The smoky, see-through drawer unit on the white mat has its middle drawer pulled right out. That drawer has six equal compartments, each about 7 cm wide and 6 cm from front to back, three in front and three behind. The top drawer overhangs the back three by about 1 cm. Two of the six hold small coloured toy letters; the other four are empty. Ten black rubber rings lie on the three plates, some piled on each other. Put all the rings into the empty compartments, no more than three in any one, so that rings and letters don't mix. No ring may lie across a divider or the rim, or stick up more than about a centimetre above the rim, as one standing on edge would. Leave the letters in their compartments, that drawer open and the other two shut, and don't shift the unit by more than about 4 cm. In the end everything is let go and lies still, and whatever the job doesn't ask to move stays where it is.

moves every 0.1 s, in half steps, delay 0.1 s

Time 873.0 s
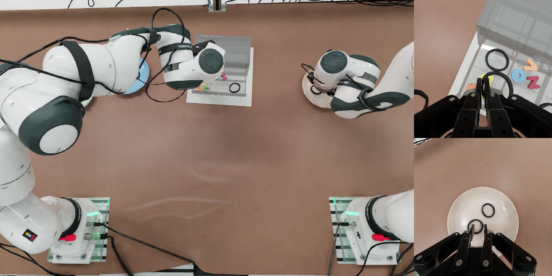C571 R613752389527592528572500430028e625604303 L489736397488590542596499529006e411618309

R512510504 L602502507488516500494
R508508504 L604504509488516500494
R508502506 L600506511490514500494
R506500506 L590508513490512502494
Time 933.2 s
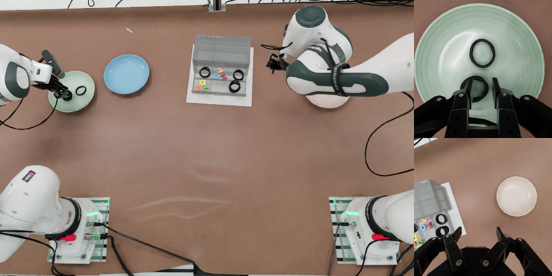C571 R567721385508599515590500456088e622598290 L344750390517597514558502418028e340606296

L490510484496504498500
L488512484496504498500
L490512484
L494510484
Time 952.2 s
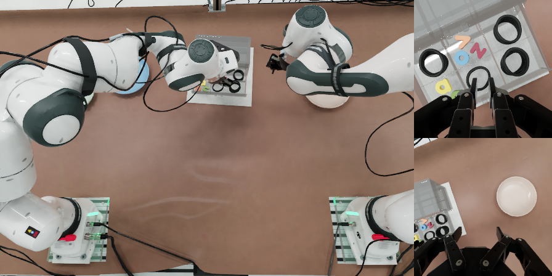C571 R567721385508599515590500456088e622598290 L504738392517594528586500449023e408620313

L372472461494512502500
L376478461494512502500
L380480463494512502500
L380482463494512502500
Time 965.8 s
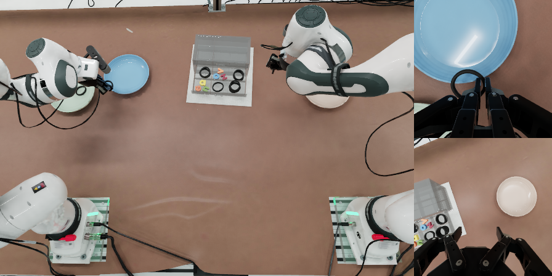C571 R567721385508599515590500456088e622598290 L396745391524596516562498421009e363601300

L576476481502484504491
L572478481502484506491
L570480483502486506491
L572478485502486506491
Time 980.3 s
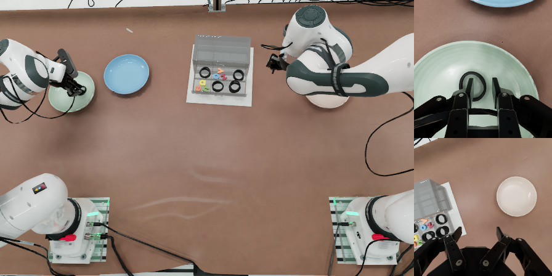C571 R567721385508599515590500456088e622598290 L357754394523597512549499413028e353606306

L496502490500506500500
L496502490500506500500
L498502490
L498502490
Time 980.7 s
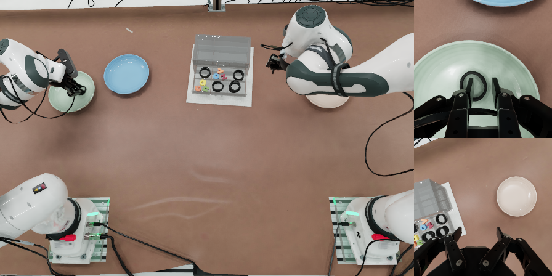C571 R567721385508599515590500456088e622598290 L357754394523597512549499413028e353607306

L498502490
L498502490
L498502490
L498502490
L500502492
L502500492
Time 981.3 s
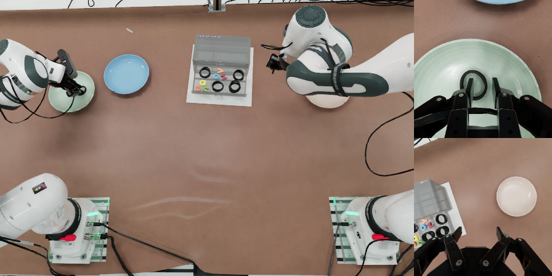C571 R567721385508599515590500456088e622598290 L356754394523597512547500412028e353607306

L504500494
L506498494
L506498494
L506506494
L506512492
L506512494
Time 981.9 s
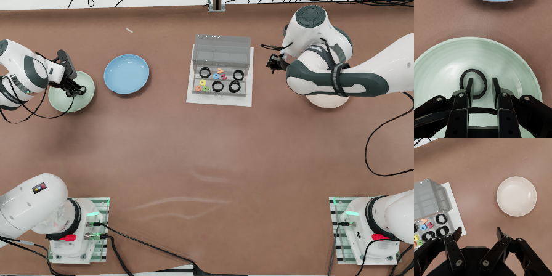C571 R567721385508599515590500456088e622598290 L356755394523597512547500412028e353607306

L504514496
L504516498
L502516500
L500514500
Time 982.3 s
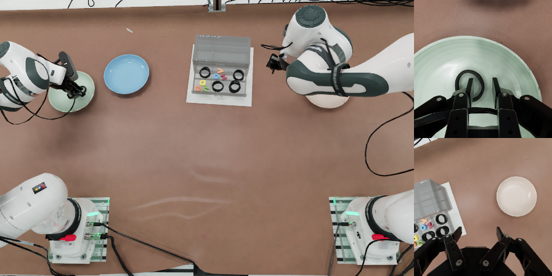C571 R567721385508599515590500456088e622598290 L357757393524597511547499412028e352608307

L500514502
L500508502
L500506502
hold
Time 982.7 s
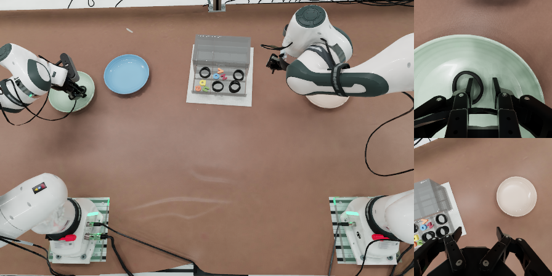C571 R567721385508599515590500456088e622598290 L357759393524596511547498412028e351609308

hold
hold
hold
hold
hold
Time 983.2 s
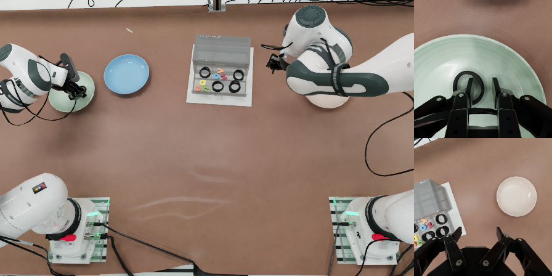C571 R567721385508599515590500456088e622598290 L357759393524596512547499412028e351609308

hold
hold
L500500500500500500472
L500500500500500500472
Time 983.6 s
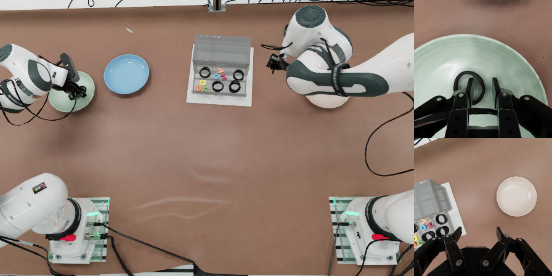C571 R567721385508599515590500456088e622598290 L357759393523597512547499412027e351609308

L500500500500500500474
L500500500500500500491
L500500500500500500493
L500500500500500500493
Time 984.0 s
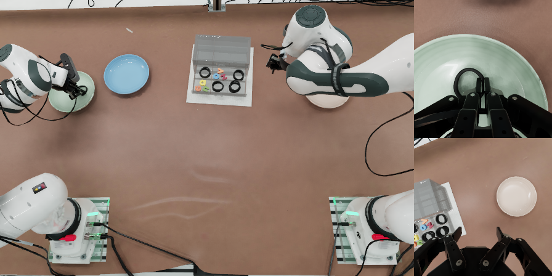C571 R567721385508599515590500456088e622598290 L357759393523597512547499412007e351609308

L500486500500500500493
L500474500
L516452498
L530430498
L556422497500496500493
L576420491498492498493
L592430483498488498493
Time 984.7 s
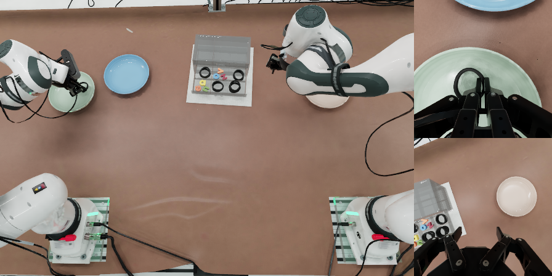C571 R567721385508599515590500456088e622598290 L361754395523596513546501411007e353607306

L600440477496486498493
L602450475496484498493
L600454479496484498493
L598458481498482500493
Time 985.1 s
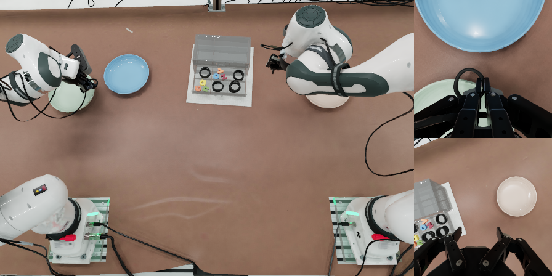C571 R567721385508599515590500456088e622598290 L375748395524596513549500413007e360603303

L598462485500482500493
L596464485500480500493
L596466485500480500493
L594466485500480500493
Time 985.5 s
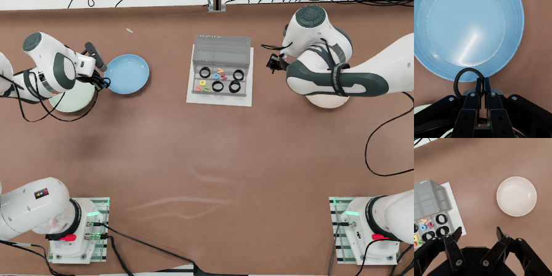C571 R567721385508599515590500456088e622598290 L392745394523596514554499416007e367601301

L594468487500480500493
L592468487500480500493
L590470487500480502493
L588472487502480502493
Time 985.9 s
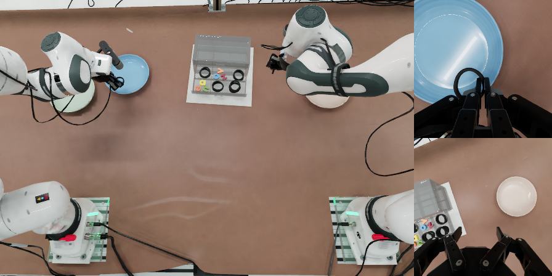C571 R567721385508599515590500456088e622598290 L408743393523596516561498420007e372601301

L586472489502478502493
L586474491502478502493
L584474493500478502493
L586474497500480502493
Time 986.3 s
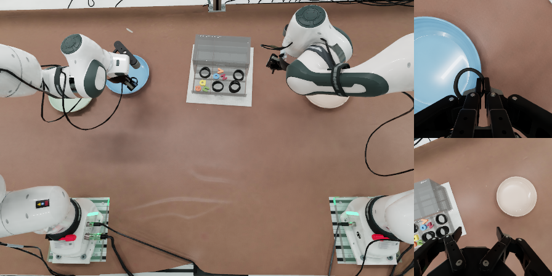C571 R567721385508599515590500456088e622598290 L421742392522596518566499425007e376601301

L588474501502480500493
L590474505502478500493
L592478507502478500493
L594482507500478500493
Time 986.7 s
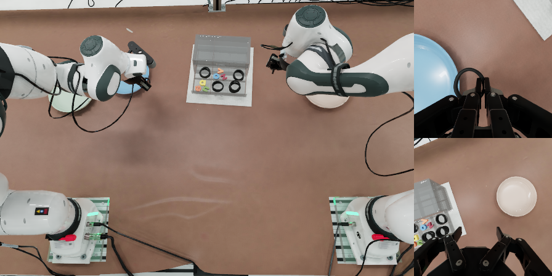C571 R567721385508599515590500456088e622598290 L434740390520596520572500430007e382601300

L596486509500480498493
L596492511500480498493
L596498511498480500493
L596502513498480500493
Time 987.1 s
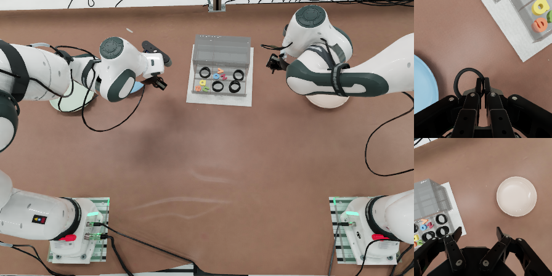C571 R567721385508599515590500456088e622598290 L450737390519595524578500437007e389602300

L598502513498480500493
L598502513498480500493
L598500513498480502493
L598500515498480502493
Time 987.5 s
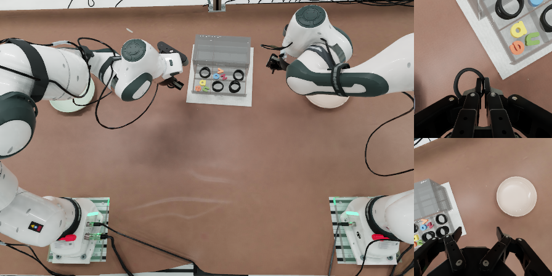C571 R567721385508599515590500456088e622598290 L465738389518595525582499443007e395605302

L598500515498480502493
L598500515498482502493
L598502515498482502493
L598502517500482502493
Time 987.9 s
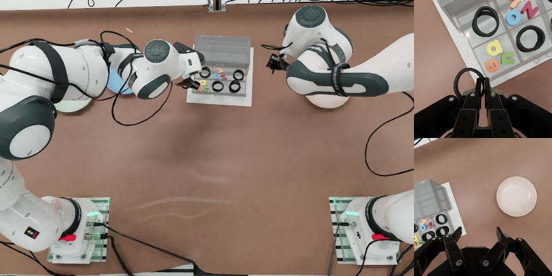C571 R567721385508599515590500456088e622598290 L478738389517595526585499448007e402609304

L600504517500484502493
L598504517500484502493
L590506517500486502493
L566504519500488504493
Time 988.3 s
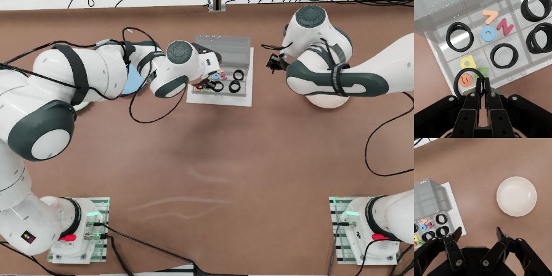C571 R567721385508599515590500456088e622598290 L492739388516595526588498452007e409613305

L556504519500490504493
L546502518500490504493
L538498516500490502493
L536498514502490502493
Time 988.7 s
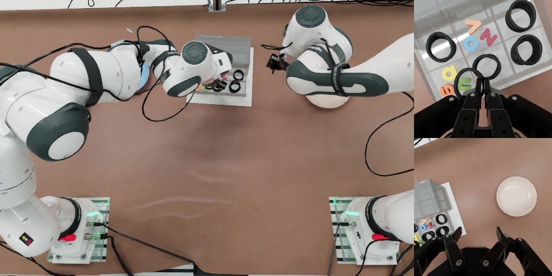C571 R567721385508599515590500456088e622598290 L501740389515595526589499454007e414618307

L532498512502492502493
L528498510500492502493
L522498510500492504493
L520498510500492504493
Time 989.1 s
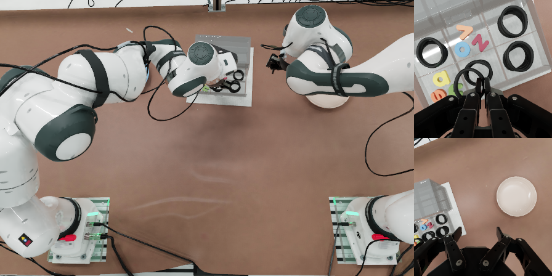C571 R567721385508599515590500456088e622598290 L505741389515595527589499454007e416620307

L522498510500492502493
L522498510500494502493
L518500510500494502493
L516502510500494502493
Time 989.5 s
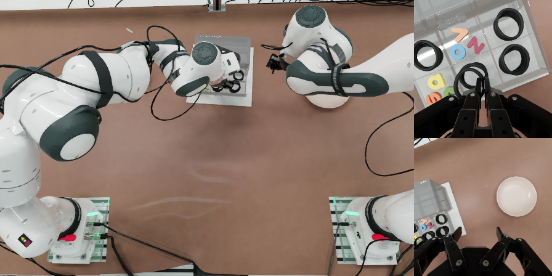C571 R567721385508599515590500456088e622598290 L507741390515595527589499455007e417621307

L512500508500494502493
L510498508500494502493
L508494508500494502493
L508492508500492502493
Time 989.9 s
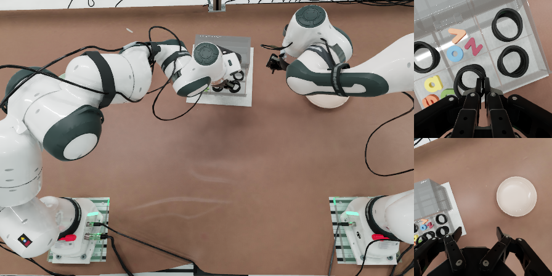C571 R567721385508599515590500456088e622598290 L508742390515595527589499454007e418622308

L508492506500492502493
L506492506500494502493
L506494506500494504493
L506494506500494504493
L506494506500494504493
L506494506500494502493
L506494506500494502493
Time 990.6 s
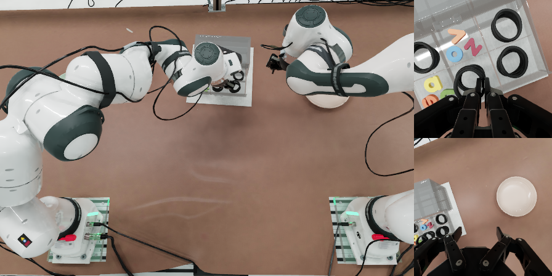C571 R567721385508599515590500456088e622598290 L508742390515595527589499455007e418622308

L506494506500494502493
L504496506
L502496506
L502496506
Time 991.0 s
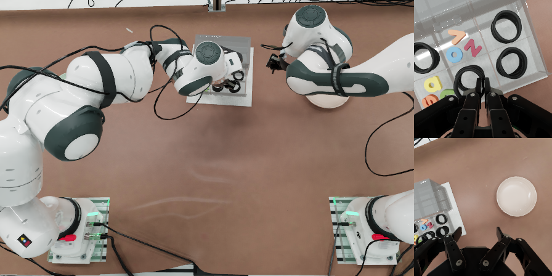C571 R567721385508599515590500456088e622598290 L508742390514595527589499455007e418623308

L502496504
L504496504
L504496504
L504496504
L502496504
L502496504
L502496504
L502498504
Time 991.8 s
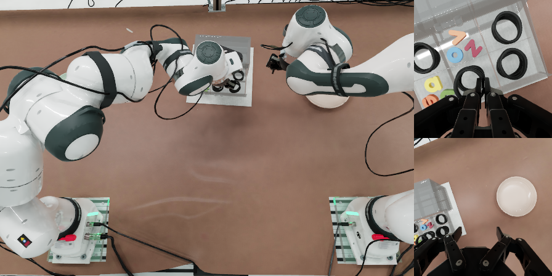C571 R567721385508599515590500456088e622598290 L508742390514595527590499456007e419623308

L502498504
hold
hold
hold
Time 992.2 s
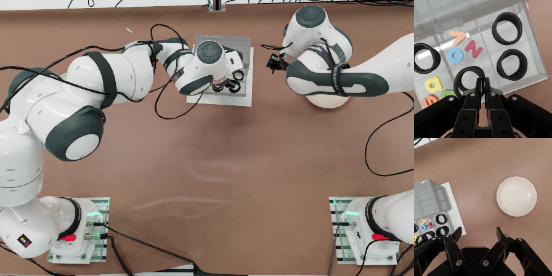C571 R567721385508599515590500456088e622598290 L508742391513595527590500457007e419623308

hold
hold
hold
hold
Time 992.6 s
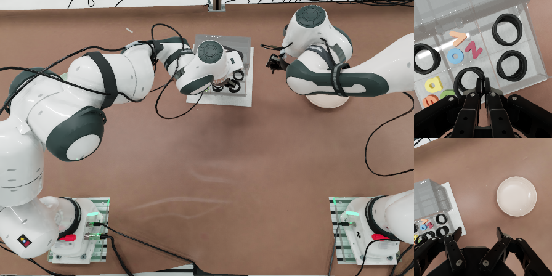C571 R567721385508599515590500456088e622598290 L508742391513595527590500457007e419623308

hold
L498506500
L498510502
L498516502
L498518504
L500516506
L504514506
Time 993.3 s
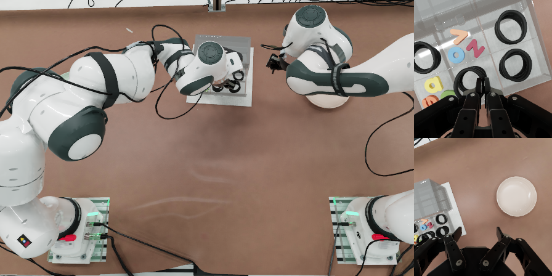C571 R567721385508599515590500456088e622598290 L507744391512596526590501457007e419624309

L506508504
L506502504
L506500504
L506498502
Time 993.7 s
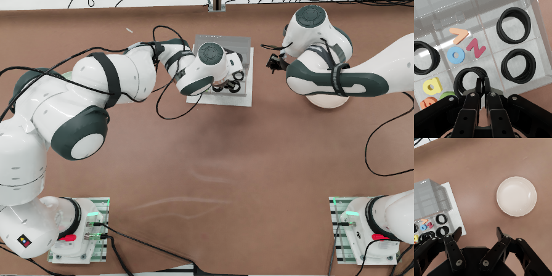C571 R567721385508599515590500456088e622598290 L508745391512596526590501457007e420625309

L504498502
L504498502
L504500502
L504500502
L504500502
L504500502
L504500502
L504500502
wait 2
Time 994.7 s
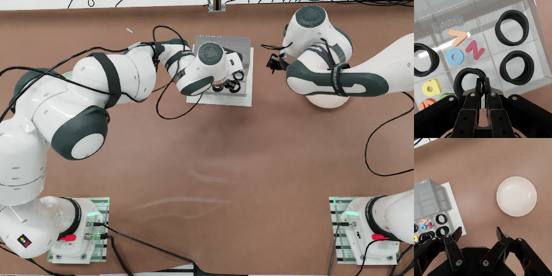C571 R567721385508599515590500456088e622598290 L508745392513595527590500457007e420625309

hold
hold
hold
L498498498500500500514
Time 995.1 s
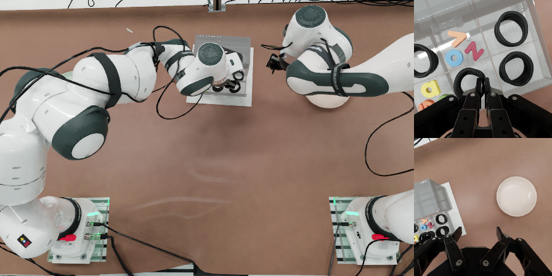C571 R567721385508599515590500456088e622598290 L508745392513595527590500457007e420625309

L498500498500500500510
L498500498500500500510
hold
L496488494
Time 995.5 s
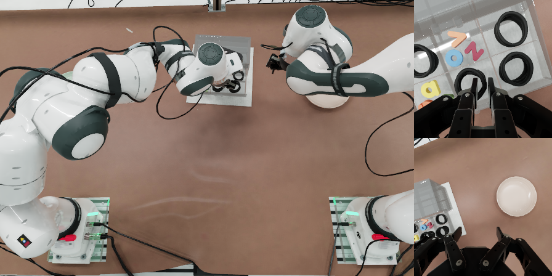C571 R567721385508599515590500456088e622598290 L508745392513595527590500457017e420625309

L494474490
L490448482
L484420474
L480392466500500502540
L472374456498500502540
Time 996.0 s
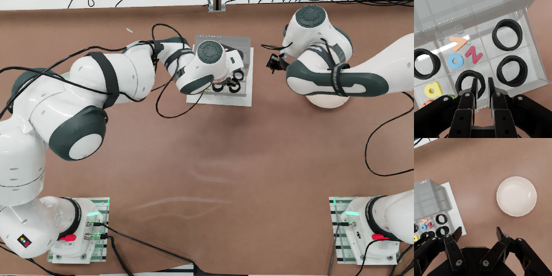C571 R567721385508599515590500456088e622598290 L509740393514595529590499457018e419623308

L469376452496500504540
L469386450494500504540
L469412452494500504540
L472434456492500502531
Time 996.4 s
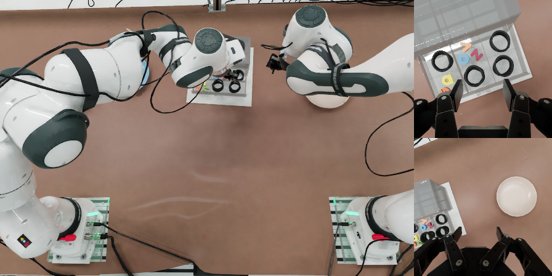C571 R567721385508599515590500456088e622598290 L508723390514594530590501457064e414615303

L476462460492500502518
L478478466492500500505
L482490470492500500500
L484494472492500500500
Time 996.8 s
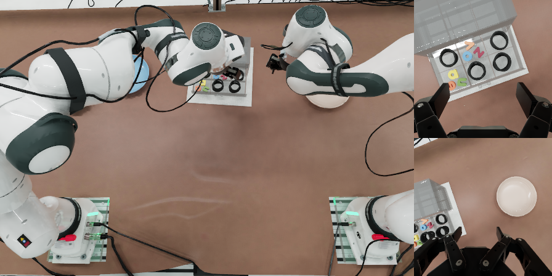C571 R567721385508599515590500456088e622598290 L507717388513594531590501457089e411611300

L486492474492500500500
L488490474492500500500
L488490476492500500500
L488490476492500500500
L488490476492500500500
L488490476492500500500
L488490476492500500500
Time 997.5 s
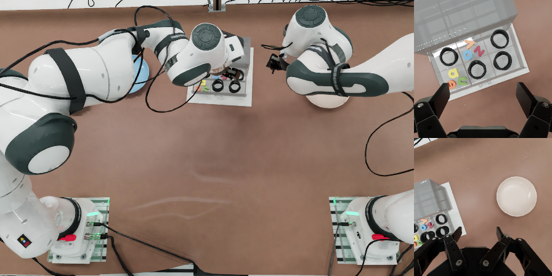C571 R567721385508599515590500456088e622598290 L506717388513594530591501458089e411611299

L488490478494502500500
L488490484
L492494490
L494498494
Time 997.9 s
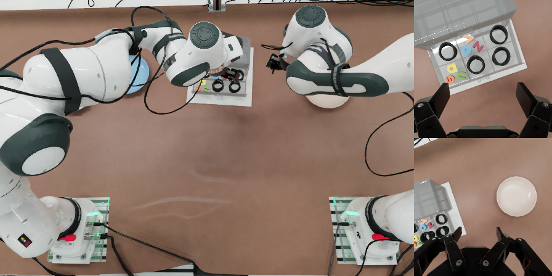C571 R567721385508599515590500456088e622598290 L505716385513595528591500458089e410610298

L496502496
hold
hold
hold
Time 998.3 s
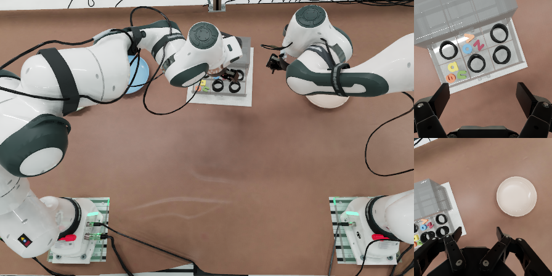C571 R567721385508599515590500456088e622598290 L505716385513595528591500458089e410609298

hold
hold
hold
hold
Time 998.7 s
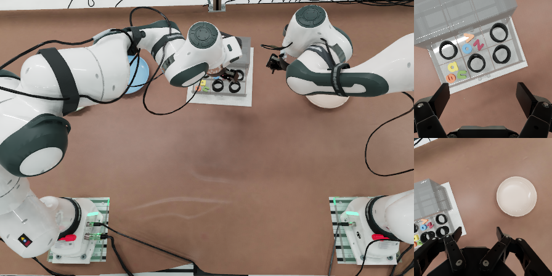C571 R567721385508599515590500456088e622598290 L505716385513595528590500457089e410609298

hold
hold
hold
hold
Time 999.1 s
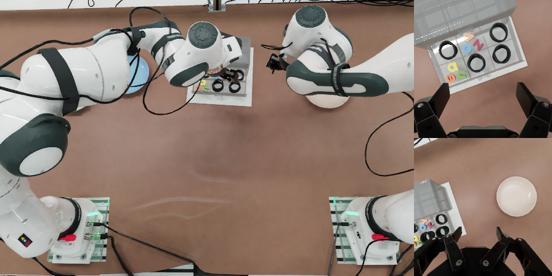C571 R567721385508599515590500456088e622598290 L505716385513595528590500457089e409609298

hold
hold
hold
hold
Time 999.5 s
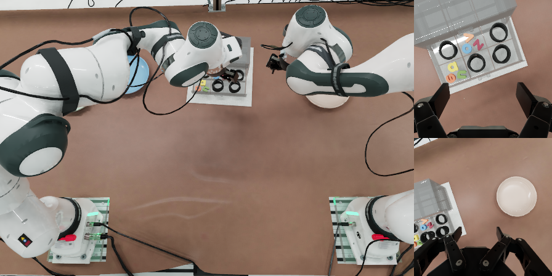C571 R567721385508599515590500456088e622598290 L505716385513595528590500457089e409609298

hold
hold
hold
hold
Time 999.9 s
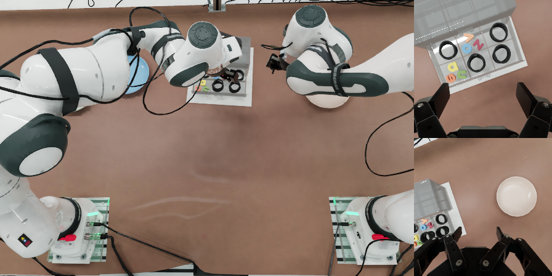C571 R567721385508599515590500456088e622598290 L505716385513595528590500457089e409609298

done
